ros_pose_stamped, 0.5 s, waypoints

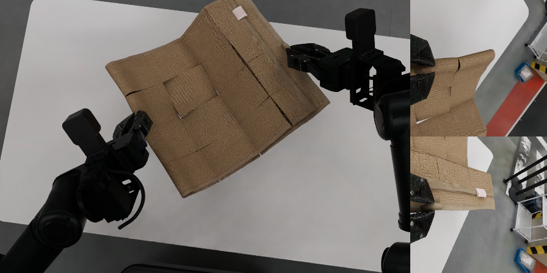R 667 -106 236, 42 62 -66, 59 -74 -32, 10. L 480 196 240, 70 1 -72, 42 -82 40, 10. Camera 255 22 1312, 19 3 -98, 14 -99 0
right_pose: {position: {x: 0.6667, y: -0.1058, z: 0.2360}, orientation: {x: -0.879, y: -0.238, z: -0.313, w: 0.269}}
right_gripper: {position: 0.0103}
left_pose: {position: {x: 0.4797, y: 0.1956, z: 0.2404}, orientation: {x: 0.884, y: 0.280, z: 0.358, w: 0.110}}
left_gripper: {position: 0.0095}

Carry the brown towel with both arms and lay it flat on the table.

right_pose: {position: {x: 0.6383, y: -0.0970, z: 0.2366}, orientation: {x: -0.888, y: -0.203, z: -0.324, w: 0.257}}
right_gripper: {position: 0.0000}
left_pose: {position: {x: 0.4749, y: 0.2180, z: 0.2407}, orientation: {x: 0.894, y: 0.245, z: 0.354, w: 0.124}}
left_gripper: {position: 0.0000}
